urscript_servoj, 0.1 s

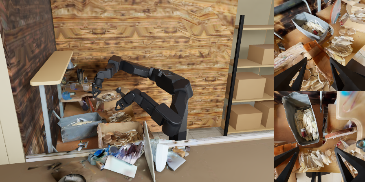R joints -107 26 100 -88 -107 -73 68, 663 -154 218, 33 -8 -94, -21 -98 1, 96. L joints 67 -45 -55 117 77 13 -69, 553 102 196, 44 -55 -71, -79 -62 -1, 63. Torso joints 160. Base. Camera 1028 1533 864, -37 -87 -34, -92 39 0
servoj([-1.8664, 0.4459, 1.7376, -1.5367, -1.8752, -1.2720, 1.1794]) # right
rq_move(10) # right
servoj([1.1724, -0.7826, -0.9669, 2.0434, 1.3490, 0.2222, -1.1991]) # left
rq_move(95) # left
set_torso([0.160])
set_base([0.000, 0.000, 0.0000])

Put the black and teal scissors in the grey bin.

servoj([-1.8864, 0.4891, 1.7376, -1.5721, -1.8831, -1.3139, 1.1913]) # right
rq_move(7) # right
rq_move(92) # left
